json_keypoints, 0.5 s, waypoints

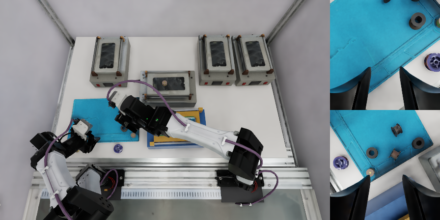R 236 165 137, 34 61 -72, 88 -48 0, 52. L 178 342 72, 67 -44 -60, -57 -82 -3, 44. Camera 20 24 844, 34 0 -94, 0 -100 0
{"right": {"points": [195.9, 91.8, 223.1, 204.7, 182.3, 136.9, 268.1, 147.6, 137.2]}, "left": {"points": [97.5, 394.9, 144.2, 159.6, 315.4, 71.6, 196.0, 368.2, 73.4]}}

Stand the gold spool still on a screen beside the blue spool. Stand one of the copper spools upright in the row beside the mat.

{"right": {"points": [327.9, -32.3, 258.5, 360.8, 53.4, 173.0, 413.3, 2.5, 173.5]}, "left": {"points": [190.4, 316.4, 112.9, 227.8, 206.9, 67.5, 280.7, 244.0, 67.8]}}
